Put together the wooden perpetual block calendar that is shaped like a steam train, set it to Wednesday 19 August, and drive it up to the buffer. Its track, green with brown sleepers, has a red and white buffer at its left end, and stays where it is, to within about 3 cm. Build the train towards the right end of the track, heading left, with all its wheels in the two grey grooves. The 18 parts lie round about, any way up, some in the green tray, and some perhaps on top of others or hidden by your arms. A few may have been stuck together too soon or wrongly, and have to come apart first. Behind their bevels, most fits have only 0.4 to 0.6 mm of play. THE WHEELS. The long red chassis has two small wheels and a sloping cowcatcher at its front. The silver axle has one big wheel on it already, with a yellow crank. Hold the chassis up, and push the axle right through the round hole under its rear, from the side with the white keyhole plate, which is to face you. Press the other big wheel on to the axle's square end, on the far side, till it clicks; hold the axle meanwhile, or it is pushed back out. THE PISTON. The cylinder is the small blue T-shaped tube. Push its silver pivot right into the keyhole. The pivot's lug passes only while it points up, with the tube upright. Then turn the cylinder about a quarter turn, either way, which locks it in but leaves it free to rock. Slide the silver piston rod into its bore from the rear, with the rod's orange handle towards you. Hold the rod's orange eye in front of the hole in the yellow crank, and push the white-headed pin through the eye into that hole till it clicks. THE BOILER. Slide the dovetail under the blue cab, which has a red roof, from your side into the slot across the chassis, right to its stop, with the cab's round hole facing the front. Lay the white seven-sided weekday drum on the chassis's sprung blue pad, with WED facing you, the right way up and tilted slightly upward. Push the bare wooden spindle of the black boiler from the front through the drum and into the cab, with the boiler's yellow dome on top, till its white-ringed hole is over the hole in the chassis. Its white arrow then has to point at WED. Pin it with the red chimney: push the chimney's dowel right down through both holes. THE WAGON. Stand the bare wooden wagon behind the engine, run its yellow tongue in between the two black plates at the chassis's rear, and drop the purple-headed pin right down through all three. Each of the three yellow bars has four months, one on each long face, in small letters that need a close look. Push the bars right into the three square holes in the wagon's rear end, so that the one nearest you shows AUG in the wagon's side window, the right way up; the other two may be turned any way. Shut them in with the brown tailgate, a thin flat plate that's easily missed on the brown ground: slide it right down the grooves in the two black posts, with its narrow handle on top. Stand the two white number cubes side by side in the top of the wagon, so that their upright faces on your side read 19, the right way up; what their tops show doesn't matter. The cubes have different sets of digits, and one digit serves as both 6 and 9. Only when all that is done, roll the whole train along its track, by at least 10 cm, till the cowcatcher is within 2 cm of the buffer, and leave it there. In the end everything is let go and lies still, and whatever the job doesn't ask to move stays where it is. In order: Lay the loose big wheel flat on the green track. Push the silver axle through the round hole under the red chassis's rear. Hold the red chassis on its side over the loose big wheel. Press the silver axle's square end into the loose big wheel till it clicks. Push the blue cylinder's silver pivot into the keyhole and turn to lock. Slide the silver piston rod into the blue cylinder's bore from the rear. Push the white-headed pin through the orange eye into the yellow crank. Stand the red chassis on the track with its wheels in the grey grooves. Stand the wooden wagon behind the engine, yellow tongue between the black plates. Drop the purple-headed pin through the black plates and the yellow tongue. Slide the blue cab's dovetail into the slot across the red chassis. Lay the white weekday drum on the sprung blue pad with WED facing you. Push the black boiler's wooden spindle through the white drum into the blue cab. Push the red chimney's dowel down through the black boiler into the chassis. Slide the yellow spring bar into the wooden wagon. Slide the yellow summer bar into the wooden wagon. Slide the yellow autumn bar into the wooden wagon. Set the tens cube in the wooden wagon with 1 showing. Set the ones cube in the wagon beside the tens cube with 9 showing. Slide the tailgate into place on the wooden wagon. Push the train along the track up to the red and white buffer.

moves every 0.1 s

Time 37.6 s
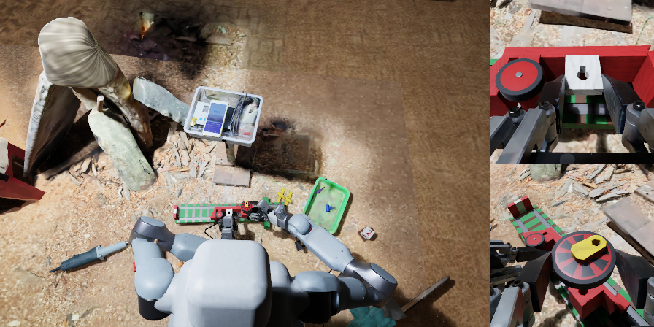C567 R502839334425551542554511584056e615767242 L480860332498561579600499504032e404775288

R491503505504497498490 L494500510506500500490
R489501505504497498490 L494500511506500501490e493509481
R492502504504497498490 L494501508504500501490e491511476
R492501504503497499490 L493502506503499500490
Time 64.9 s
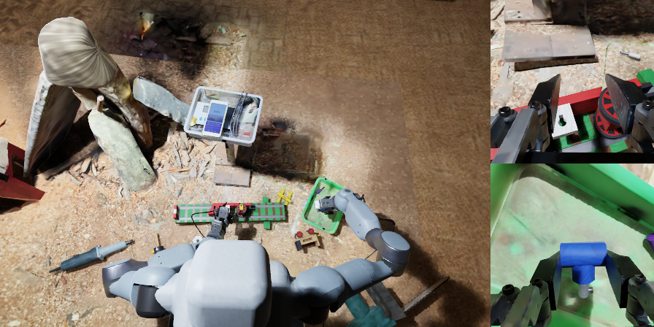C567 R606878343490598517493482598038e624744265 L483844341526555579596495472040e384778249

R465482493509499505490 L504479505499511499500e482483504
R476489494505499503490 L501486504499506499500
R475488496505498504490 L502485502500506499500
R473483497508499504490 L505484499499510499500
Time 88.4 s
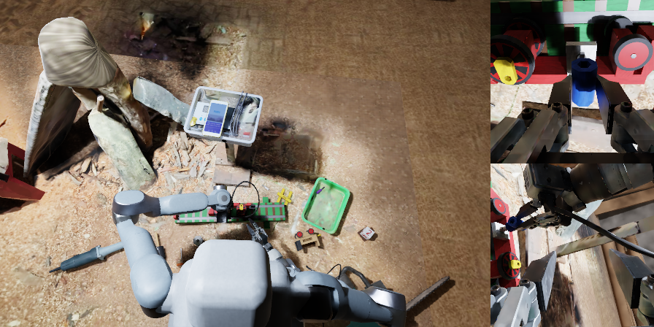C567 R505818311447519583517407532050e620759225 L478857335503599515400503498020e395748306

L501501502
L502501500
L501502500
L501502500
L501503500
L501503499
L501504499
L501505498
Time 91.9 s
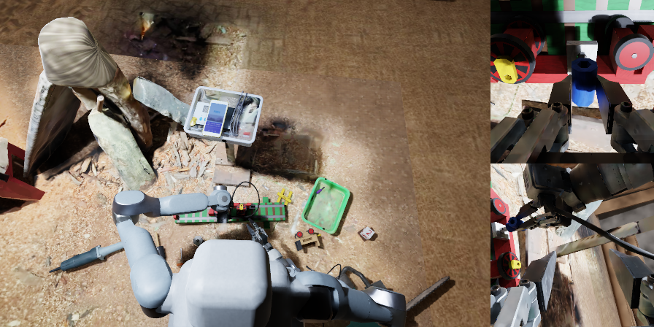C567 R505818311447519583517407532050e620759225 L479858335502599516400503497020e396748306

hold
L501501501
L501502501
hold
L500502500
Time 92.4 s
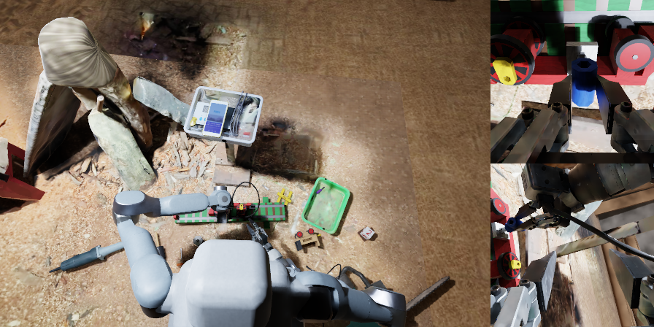C567 R505818311447519583517407532050e620759225 L479858335503599516400503497020e396748306

hold
L500502500
L500502500
L501503500
L501504500
L500500500
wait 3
L500501500
hold
L500502500
L500502500
L500503499
L500503499
L500504499
L500500500
hold
L500499500
hold
L500492501500506499490
L500485501500513499490
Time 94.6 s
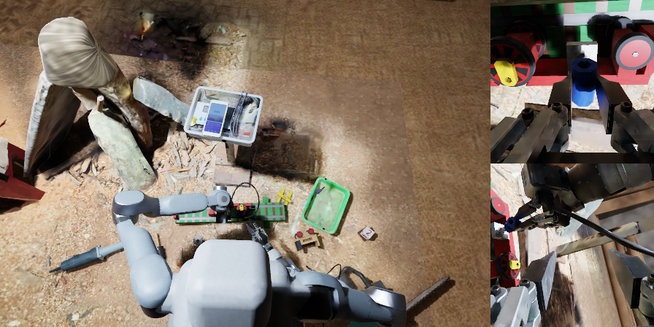C567 R505818311447519583517407532050e620759225 L479857335504599515400504503020e395747306

L500487503501517499490
L500494503501519498490
L498499501500519498490
L498499502500519499490
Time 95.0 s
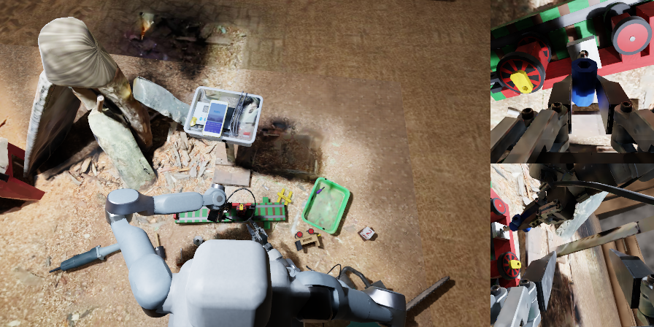C567 R505818311447519583517407532050e620759225 L478855334511599513405507531020e392742306

L499498502501519499490
L498499503501519499490
L497499502500519499490
L497499503500518499490
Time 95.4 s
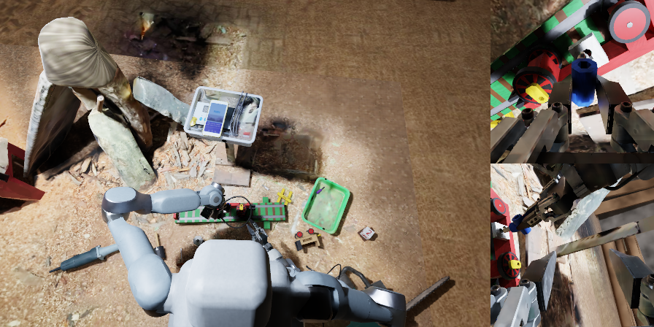C567 R505818311447519583517407532050e620759225 L478855334517598509418509556020e390738307

L496499504501518499490e502477510
L497500503501519499490e506473513
L496499504501520499490
L496499503500519499490
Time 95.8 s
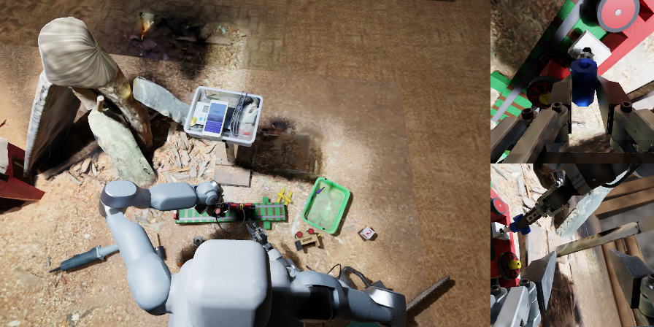C567 R505818311447519583517407532050e620759225 L477855334522597504437511577020e392730310

L496499503500518499490e512475514
L498499504501519499490e517471517
L495499506502520500490
L495500505501519500490
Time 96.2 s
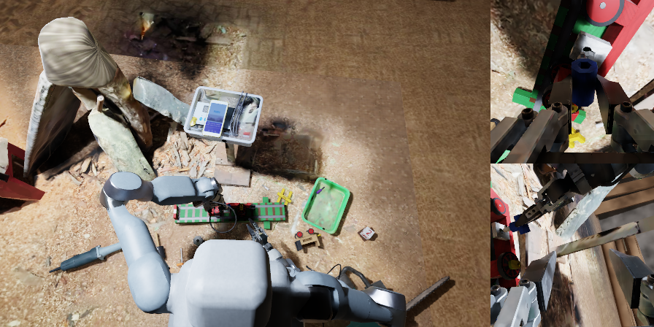C567 R505818311447519583517407532050e620759225 L476855335525597498462512592020e397721315

L497500504500518499490e518480513
L498499505501519499490e520479513
L495499506502519500490
L497499505501519499490
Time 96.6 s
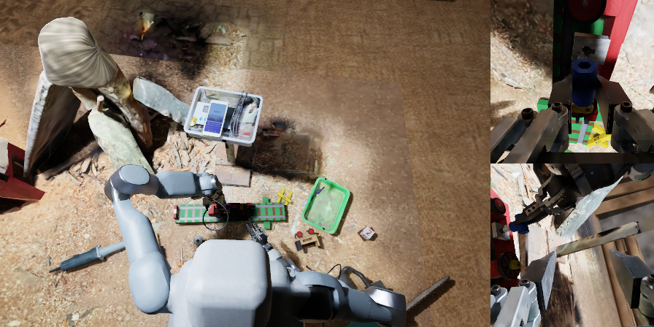C567 R505818311447519583517407532050e620759225 L476855335526596491490512599020e404715319

L498499504501519499490
L498499505501519499490
L498499504501519499490
L498500505501519499490
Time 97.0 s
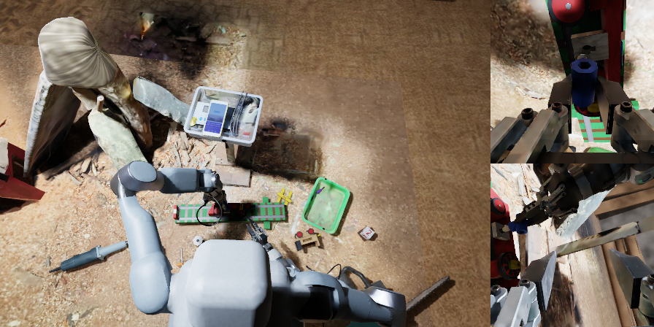C567 R505818311447519583517407532050e620759225 L475855336525596484519512598020e410713322

L498499505501519499490
L499499506501518499490
L499499506501518498490
L499499505501519498490
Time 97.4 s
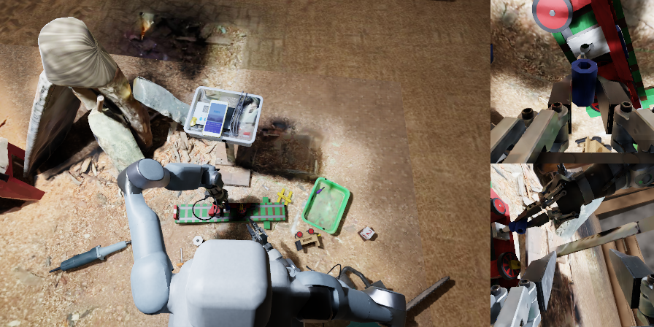C567 R505818311447519583517407532050e620759225 L475855337522595477545511589020e416712324

L498500504501519499490
L500499505501519499490
L500499505501519499490
L499499505501519499490e506506502
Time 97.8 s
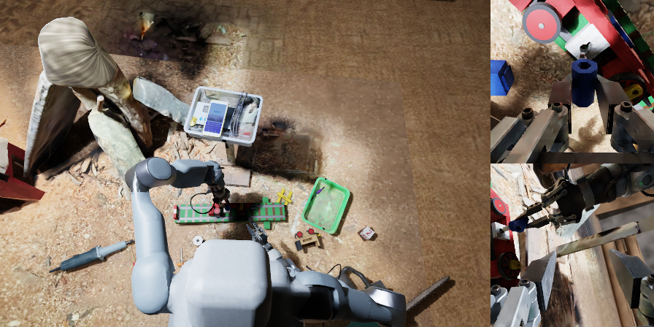C567 R505818311447519583517407532050e620759225 L475855338516595472569509572020e421712326

L499499504501519498490e505507501
L503500503500518497490
L502500503500519498490
L501500503501519499490
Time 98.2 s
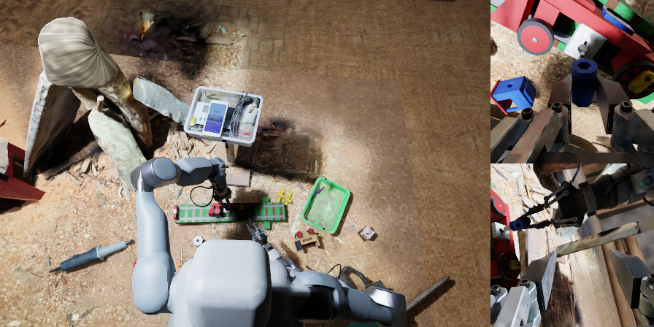C567 R505818311447519583517407532050e620759225 L475855339511594468587507550020e425713326

L500500502501519499490
L501500502500519498490
L501500503501518498490
L501501503501518498490
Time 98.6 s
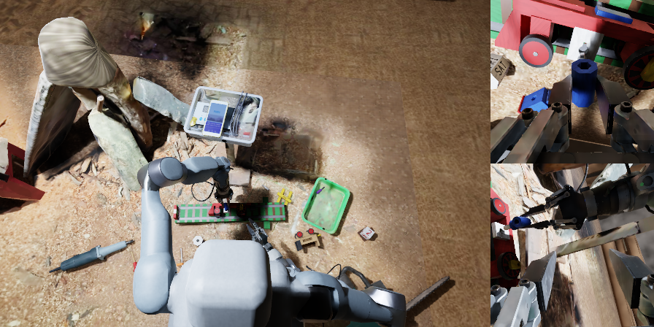C567 R505818311447519583517407532050e620759225 L475855339505594467596505527020e430714327

L502501501500519498490
L502501502500519498490
L502501501500511498490
L496499505501504501490
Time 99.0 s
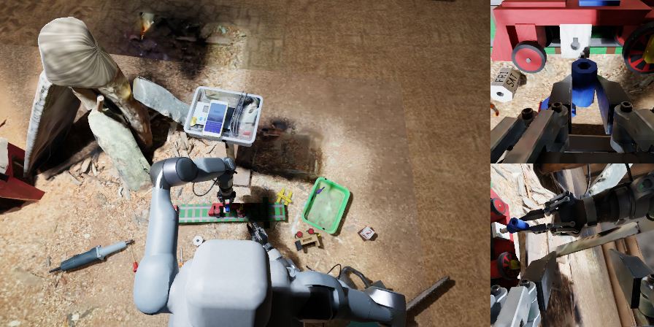C567 R505818311447519583517407532050e620759225 L477856339499594465600502503020e440711328

L495499506
L501499503
L501499502
L501499502
L501499502
L501499502
L501499502
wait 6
L499503501
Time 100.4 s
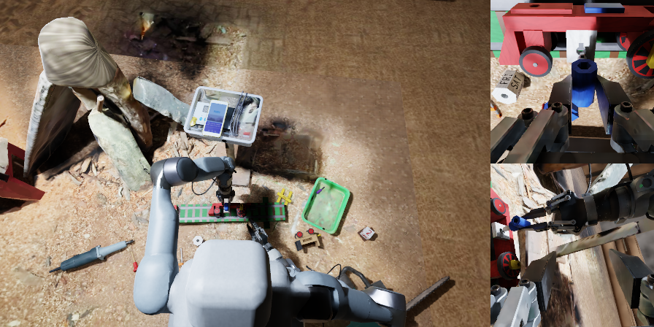C567 R505818311447519583517407532050e620759225 L476856340499594466600502503020e441711328

L499506501501501500490
L499506500
L497504499
L498501500
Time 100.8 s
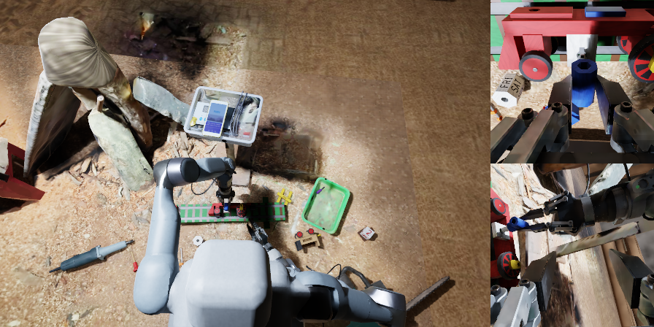C567 R505818311447519583517407532050e620759225 L476857340499594467600502502020e443711328

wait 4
L500501500
hold
L500502500
L500502500
L500502499
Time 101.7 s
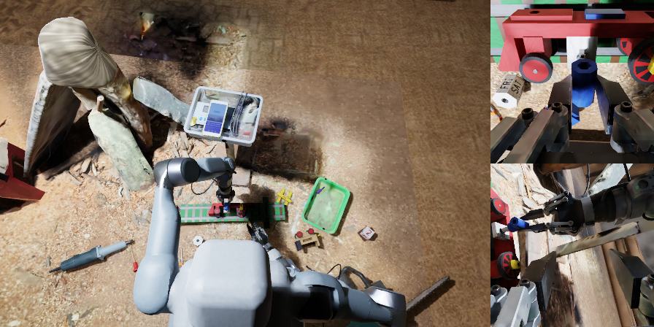C567 R505818311447519583517407532050e620759225 L476857341499594467600502502020e443711328

L499502499
L499503499
L500502499
L500502499
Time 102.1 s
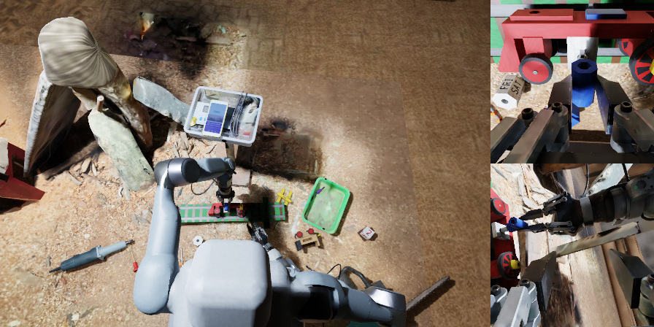C567 R505818311447519583517407532050e620759225 L476858340499594467600502502020e444711328

hold
L500502499
L500502500
L500503500
L499503499
L499503499
L500503499
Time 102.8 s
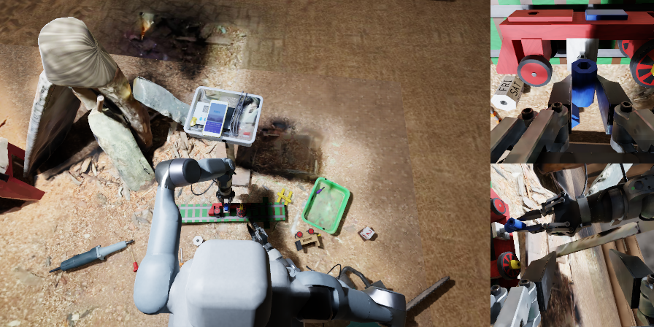C567 R505818311447519583517407532050e620759225 L476859340499594467600502502020e444712328

L500503499
L500503499
L499503500
L499503500
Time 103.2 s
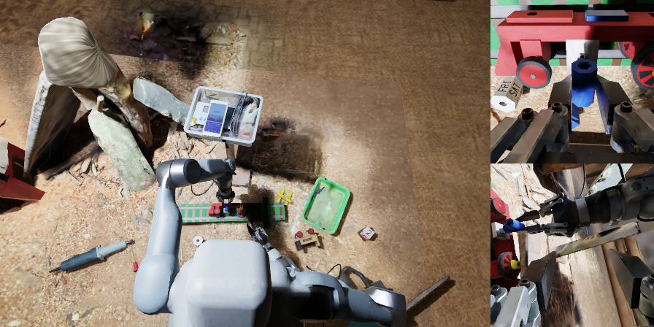C567 R505818311447519583517407532050e620759225 L476860340499594467600502502020e445713328

hold
hold
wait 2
L500502500
L500503499
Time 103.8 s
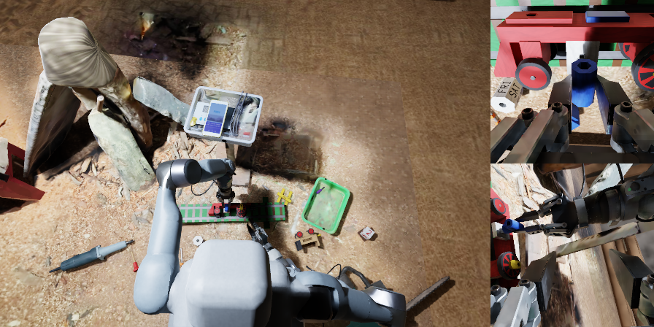C567 R505818311447519583517407532050e620759225 L476860340499594467600502502020e445713328

L500504499
L500504500
L500504500
L500504500
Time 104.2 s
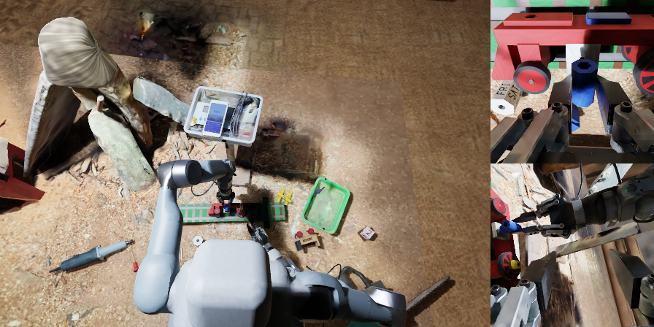C567 R505818311447519583517407532050e620759225 L476862340499594467600502502020e446714328

L500504500
L500504499
L500502499
hold
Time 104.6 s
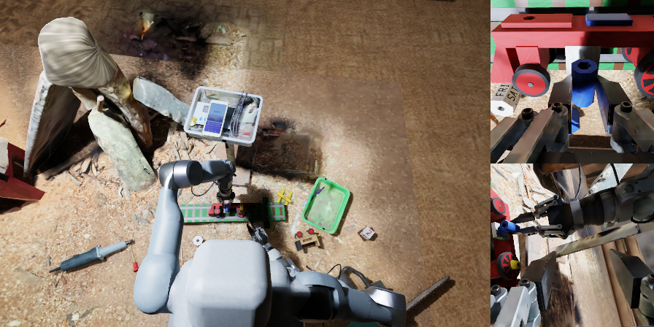C567 R505818311447519583517407532050e620759225 L476863340499594467600502502020e446715328

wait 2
L499501500500492501490
L499501500500484501490
L499501500501481501490
L499501500501481502490e473504499
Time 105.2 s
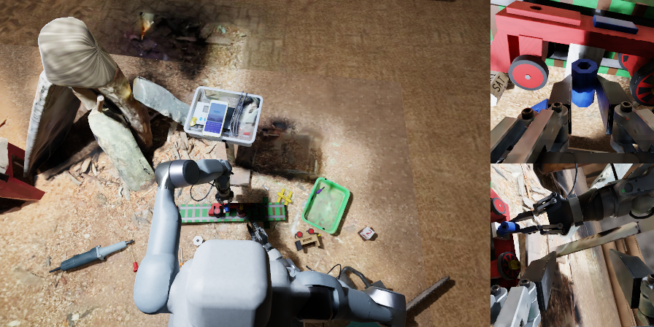C567 R505818311447519583517407532050e620759225 L476863340504594467597504523020e442715328

L500501500500481502490e470506499
L501501499500480501490
L500501499500481501490
L500501499501481501490
